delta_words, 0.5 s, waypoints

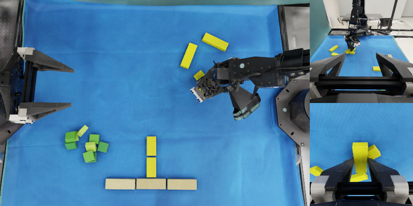R 176 770 249, -12 98 16, -78 1 -63, 27. L -173 523 159, 99 10 0, 0 -1 -100, 68. Camera 801, 2 97 23, 100 -2 0

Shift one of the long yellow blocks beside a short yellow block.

R left 35 up 38 near 23 tipaway 0 close 13 L tipaway 0 open 1
